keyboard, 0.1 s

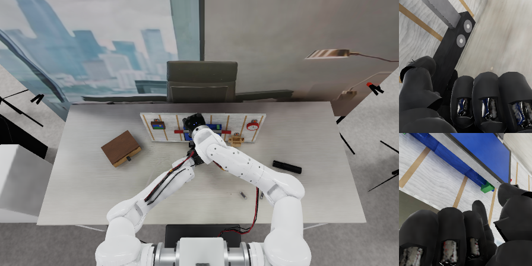R -54 953 504, -28 95 10, 7 12 -99, 26, tips -19 -130 193, -9 -163 193, -19 -118 105, -9 -115 98, 5 -116 88. L -11 1179 525, 48 -5 87, 0 100 5, 20, tips -17 139 199, -9 161 189, -13 122 113, 1 121 103, 13 122 91. Camera 1233, -1 89 45, 100 2 0

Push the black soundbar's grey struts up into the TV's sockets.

R> f2 w1 x1 L> x20
